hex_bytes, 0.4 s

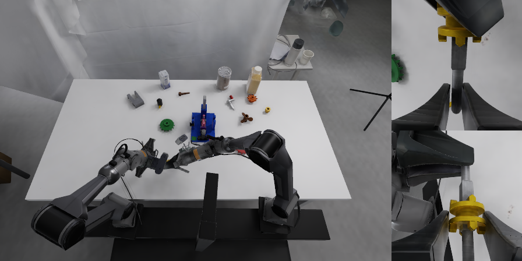R -105 841 348, -88 43 -17, 25 74 62, 34. L -171 830 374, 18 88 43, -35 47 -81, 10. Camera 927, 1 85 52, 100 -2 0

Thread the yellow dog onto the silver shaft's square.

82F7E780D800800800B2D8027FF8008008027FDFFF
